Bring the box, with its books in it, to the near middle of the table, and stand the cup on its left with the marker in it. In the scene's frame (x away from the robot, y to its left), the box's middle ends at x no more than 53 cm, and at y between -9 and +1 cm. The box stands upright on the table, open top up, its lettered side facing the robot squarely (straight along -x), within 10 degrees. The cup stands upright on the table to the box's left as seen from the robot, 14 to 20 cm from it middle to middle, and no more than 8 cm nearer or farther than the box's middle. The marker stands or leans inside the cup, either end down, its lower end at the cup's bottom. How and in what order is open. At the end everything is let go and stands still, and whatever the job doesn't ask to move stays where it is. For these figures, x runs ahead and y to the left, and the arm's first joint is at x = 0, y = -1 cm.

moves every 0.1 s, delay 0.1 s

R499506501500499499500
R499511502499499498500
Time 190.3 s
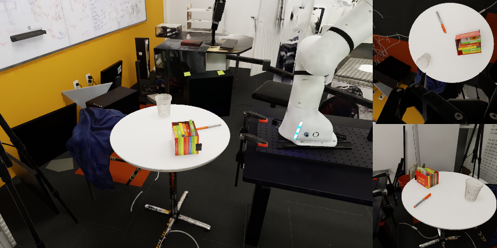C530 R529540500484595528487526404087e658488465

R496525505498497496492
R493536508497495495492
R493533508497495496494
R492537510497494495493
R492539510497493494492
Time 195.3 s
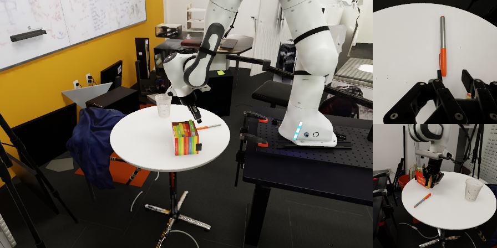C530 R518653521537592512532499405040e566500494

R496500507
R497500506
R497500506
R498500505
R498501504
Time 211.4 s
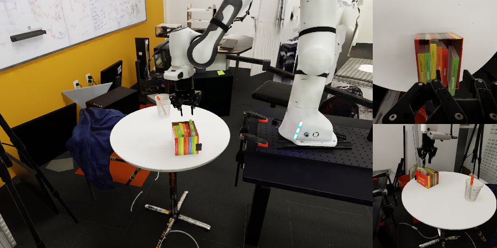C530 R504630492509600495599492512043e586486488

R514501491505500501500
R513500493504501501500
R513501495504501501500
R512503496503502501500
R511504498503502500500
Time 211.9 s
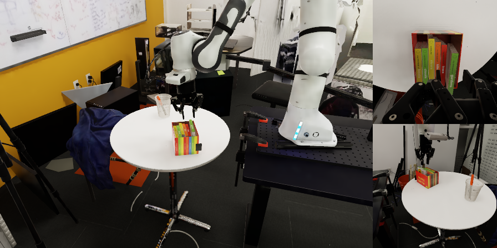C530 R505631489508600498599492515043e586486486

R510502498502502500500
R509501499502502500500
R508501499502503501500
R508501499502503501500
R508501499501503500500
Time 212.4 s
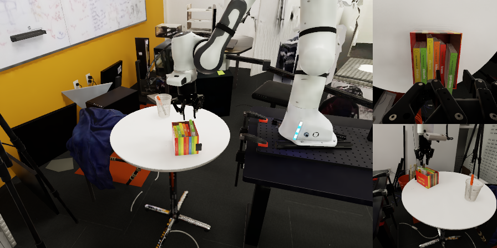C530 R506632489508600500599492515043e586486486

R508500499
R508500499
R508500499
R508500499
R508500499
R507500499
R505499499
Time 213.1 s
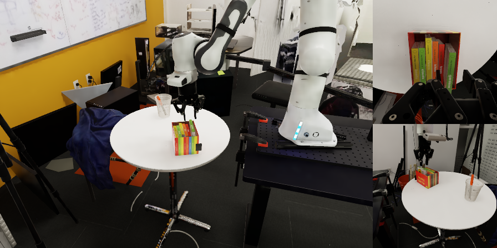C530 R507633489509600500599491514043e586486486

R503497500
R502497500
R501497501
R501497500
R501497500
R501497500
R501497500
R501497501
R501498501
R501498501
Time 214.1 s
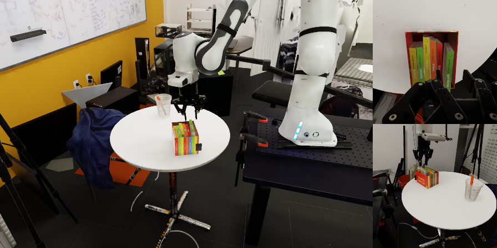C530 R508633488509600500599491513043e586485486

hold
hold
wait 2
R500506501
R500512501
R501524500
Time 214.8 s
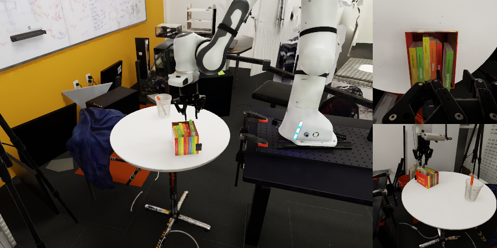C530 R508632488508600501599492513043e586485486

R500534500
R500536500
R499535502
R498526503
R496518503
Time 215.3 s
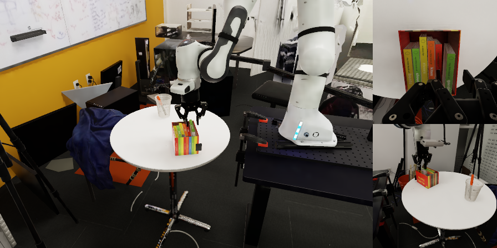C530 R510641488508600501599492513043e582488488

R495511503500500500460
R494508503500500500460
R494507503501500500460
R495507503500500499469
R496507502500500499478
